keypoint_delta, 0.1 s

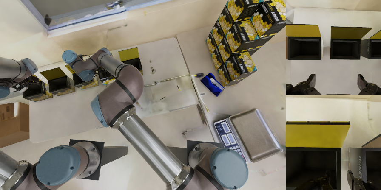R -424 1053 485, 2 100 7, 97 -4 25, 39. L -716 897 349, 7 100 6, 97 -8 24, 88. Camera 1192, -3 95 30, 100 3 0

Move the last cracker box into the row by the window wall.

R504434484484501496516500504 L500500500495501499504500501
